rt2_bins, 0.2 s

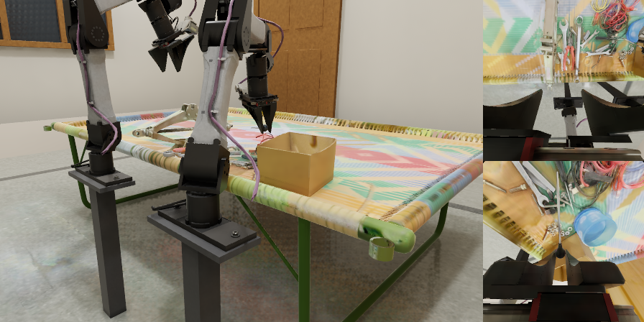R 354 -66 128, 13 4 -99, 90 -42 11, 20. L 273 271 300, 46 -2 -89, -2 -100 1, 87. Camera -369 -711 283, 68 69 -25, 71 -70 0

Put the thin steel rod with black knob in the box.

0 111 97 146 126 134 80 255 128 128 128 128 128 128 0
